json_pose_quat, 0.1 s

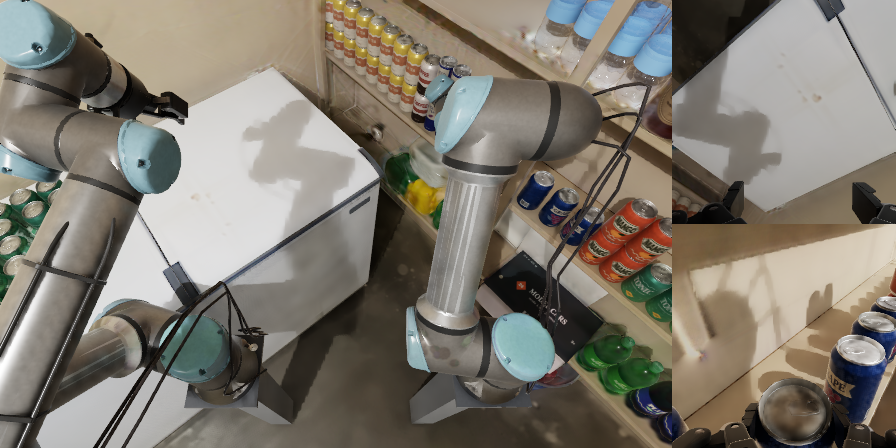R 590 -470 122, -21 -79 -58, -97 26 0, 60. L 372 371 470, 50 2 -87, -1 100 1, 87. Camera -179 22 977, 52 2 -85, 0 -100 -2
{"right": {"position": [0.590, -0.470, 0.122], "rotation": [0.363, 0.542, -0.706, 0.278], "gripper": 0.060}, "left": {"position": [0.372, 0.371, 0.470], "rotation": [0.256, -0.005, 0.967, 0.008], "gripper": 0.087}}

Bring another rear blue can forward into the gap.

{"right": {"position": [0.572, -0.475, 0.117], "rotation": [0.393, 0.470, -0.752, 0.242], "gripper": 0.019}}
